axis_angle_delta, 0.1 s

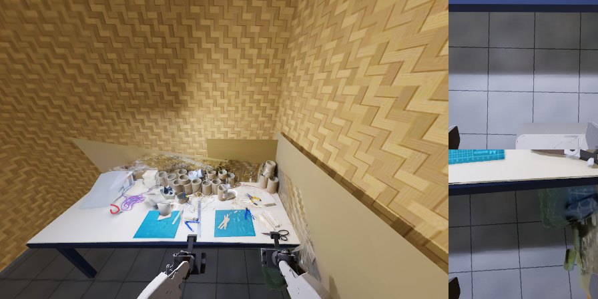R 480 -187 195, 51 -5 -86, -7 -100 1, 89. L 442 213 229, 42 0 -91, 0 -100 0, 89. Base. Head 0 27. Camera 148 60 973, 89 0 -45, 0 -100 -1

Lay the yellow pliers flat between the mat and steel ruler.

right position: 0.0 0.0 0.0; rotation: -0.33 -0.19 -0.92 0.1
left position: 0.0 0.0 0.0
base: 0.8 0.5 0.0
